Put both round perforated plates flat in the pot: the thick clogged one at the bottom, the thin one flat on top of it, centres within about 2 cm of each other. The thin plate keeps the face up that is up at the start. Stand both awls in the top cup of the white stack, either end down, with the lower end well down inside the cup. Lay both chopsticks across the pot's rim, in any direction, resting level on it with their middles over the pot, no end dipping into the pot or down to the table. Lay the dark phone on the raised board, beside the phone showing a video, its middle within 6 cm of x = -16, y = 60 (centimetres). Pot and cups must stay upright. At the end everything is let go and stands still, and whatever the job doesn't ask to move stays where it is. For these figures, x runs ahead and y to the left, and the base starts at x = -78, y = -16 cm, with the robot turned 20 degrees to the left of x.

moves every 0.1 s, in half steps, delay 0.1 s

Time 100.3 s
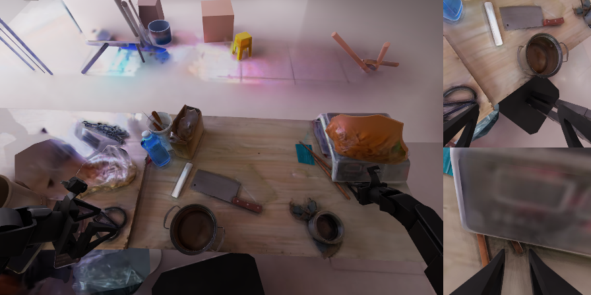C561 R635681305489580559598500519027e622598217 L431622265550584519577466446092e352596200

R500512502
R500512502
R501510502
R502512499
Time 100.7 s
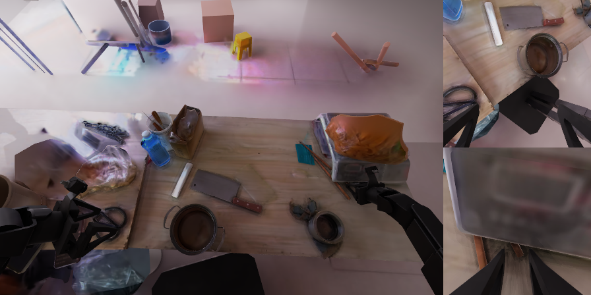C561 R635683306489580559598500519027e622599218 L431622265550584519577466446092e352596200

R500512498
R500512498
R498514500
R500500500500500500500
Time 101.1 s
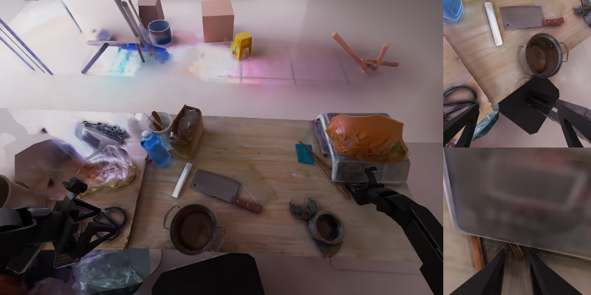C561 R635684306488579560598500519027e622600219 L431622265550584519577466446092e352596200

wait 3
R496500501500498500500
R490498500
R484498496500486500495
R482498491500478500495
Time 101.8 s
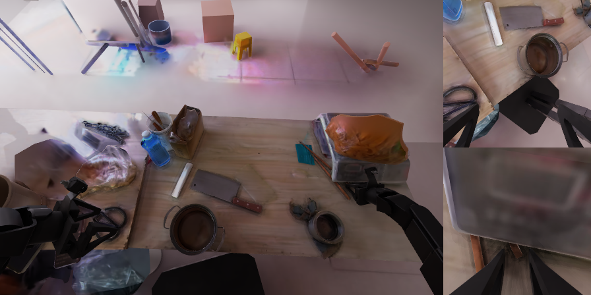C561 R635684306488579560598499521026e622600219 L431622265550584519577466446092e352596200

R486498490500474502494
R488498491501472502500
R493498496502476500495
R490498498500476500500
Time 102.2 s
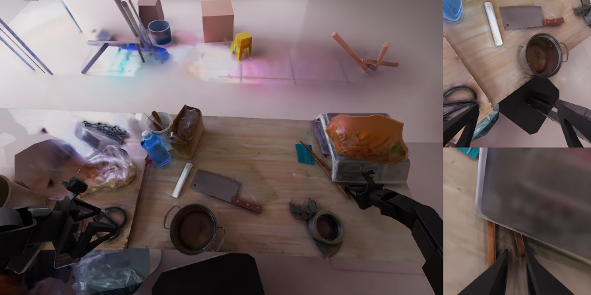C561 R632684303477579556592499539019e622601220 L431622265550584519577466446092e352596200

R495498505500480500500
R500498510501484502500
R498500516502490500500
R496500524502496500500
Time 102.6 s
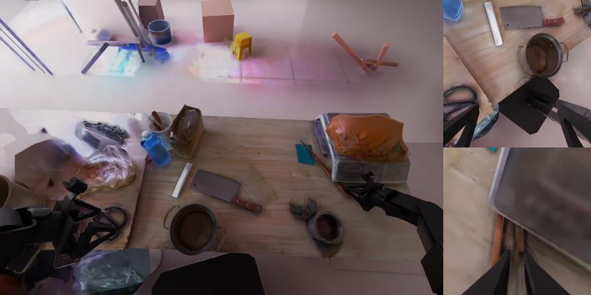C561 R632684302468579552586500552016e622603222 L431622265550584519577466446092e352596200

R492500523
R493500521
R494500517
R494500517
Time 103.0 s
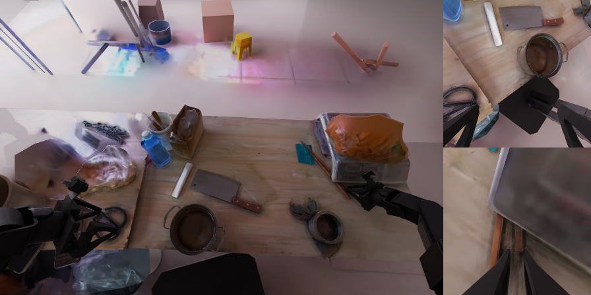C561 R632684302467580551585501553015e622604223 L431622265550584519577466446092e353596201

R494500517
R494500515
R494500517
R494500517
R494500517
R496498518502498499500
R498494518
R497494520
R495494521
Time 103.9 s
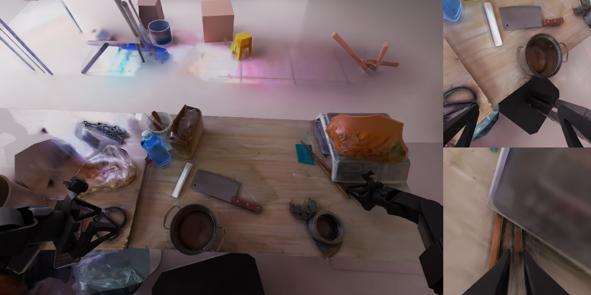C561 R632684302468580550584500554015e622604223 L431622265550584519577466446092e353596201

R493494521
R493494521
R491494519
R491494519
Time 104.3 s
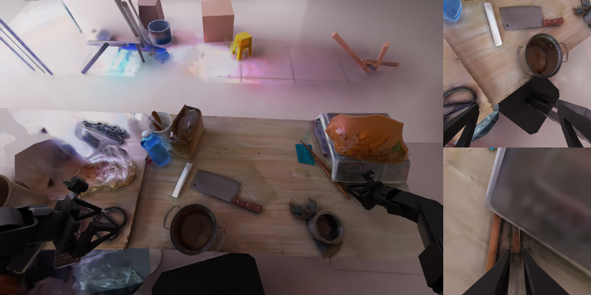C561 R633684302468580550584500554015e622605223 L431622265550584519577466446092e353596201

R491494519
R490494518
R491494519
R491494519
R488488518505498503500
R484480517505498505500
R481482520505498503500
R482484524505498503500
R477486525505498503500
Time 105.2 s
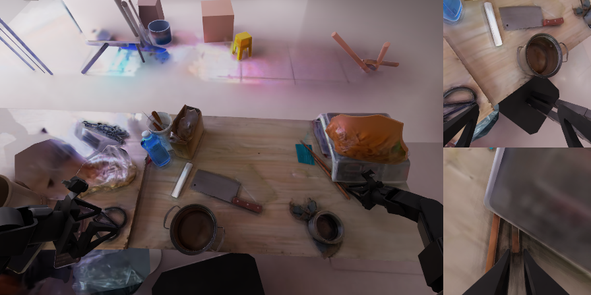C561 R633684302469581549584500554015e622605223 L431622265550584519577466446092e353596201

R474486531507498504500
R475486529507498506500
R476486525507496506500
R476486521507496506485
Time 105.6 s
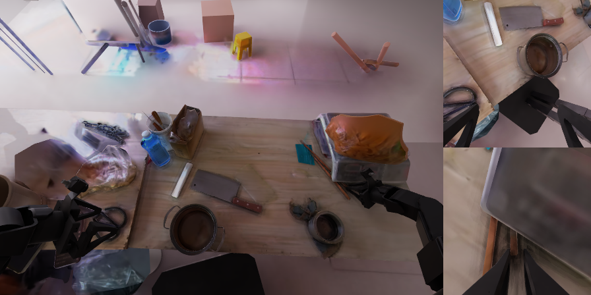C561 R633684303470582549585499553015e622605224 L431622265550584519577466446092e353596201

R476486521507496506485
R479486520505498505494
R481486518505498505495
R489486512505498503495
